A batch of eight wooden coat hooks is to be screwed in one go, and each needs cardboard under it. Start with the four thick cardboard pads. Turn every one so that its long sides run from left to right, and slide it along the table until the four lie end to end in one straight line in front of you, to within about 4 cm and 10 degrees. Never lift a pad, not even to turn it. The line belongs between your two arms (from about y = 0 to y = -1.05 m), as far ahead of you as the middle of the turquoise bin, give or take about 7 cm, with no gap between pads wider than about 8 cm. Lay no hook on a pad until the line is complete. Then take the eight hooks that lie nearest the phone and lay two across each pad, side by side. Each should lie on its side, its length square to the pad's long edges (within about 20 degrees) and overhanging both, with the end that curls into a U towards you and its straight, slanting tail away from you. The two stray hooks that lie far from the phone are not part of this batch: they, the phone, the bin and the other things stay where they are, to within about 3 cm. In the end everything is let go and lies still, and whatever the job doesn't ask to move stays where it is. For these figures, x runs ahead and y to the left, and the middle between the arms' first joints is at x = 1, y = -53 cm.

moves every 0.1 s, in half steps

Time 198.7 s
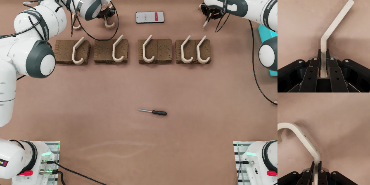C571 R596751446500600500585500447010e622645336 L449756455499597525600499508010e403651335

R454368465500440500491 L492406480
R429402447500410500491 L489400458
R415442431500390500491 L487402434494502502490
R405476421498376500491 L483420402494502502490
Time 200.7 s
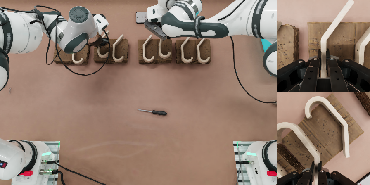C571 R530741408502600499424502565010e610635327 L445744400501597523600499500010e396607307

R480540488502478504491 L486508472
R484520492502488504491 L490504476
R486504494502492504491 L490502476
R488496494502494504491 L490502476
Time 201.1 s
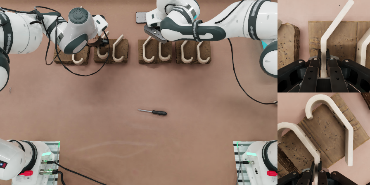C571 R529746407502600499421502561010e610637328 L445744399501597523600499499010e396607307

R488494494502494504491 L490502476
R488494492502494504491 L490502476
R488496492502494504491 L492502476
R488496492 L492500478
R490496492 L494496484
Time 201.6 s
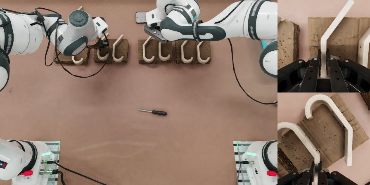C571 R529746408501600499421502561010e610637328 L444746398501597523600499499010e396607307

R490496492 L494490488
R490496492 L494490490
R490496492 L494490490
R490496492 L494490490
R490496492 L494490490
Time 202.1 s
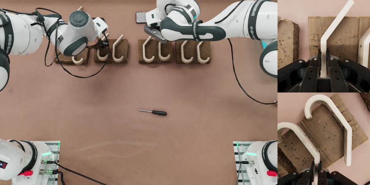C571 R529745408501600499420501560010e610637328 L444746398501597523600499499010e396607307

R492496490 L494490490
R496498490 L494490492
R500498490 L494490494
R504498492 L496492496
